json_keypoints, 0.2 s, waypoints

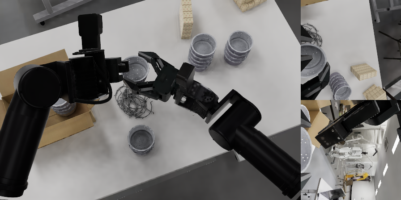R 574 -26 217, 69 72 0, 72 -69 0, 75. L 571 10 252, 42 -40 -82, -33 -90 27, 23. Camera 152 48 1105, 34 -10 -94, -28 -96 0
{"right": {"points": [490.5, -112.0, 217.7, 539.7, 7.3, 217.1, 608.0, -58.7, 217.5]}, "left": {"points": [521.2, 57.4, 349.7, 564.2, -9.7, 257.4, 578.6, 29.6, 245.8]}}

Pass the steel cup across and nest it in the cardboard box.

{"right": {"points": [489.5, -110.5, 218.4, 542.4, 5.3, 218.1, 603.2, -53.3, 218.4]}, "left": {"points": [521.4, 57.2, 349.7, 564.4, -10.3, 257.6, 579.0, 29.8, 245.7]}}
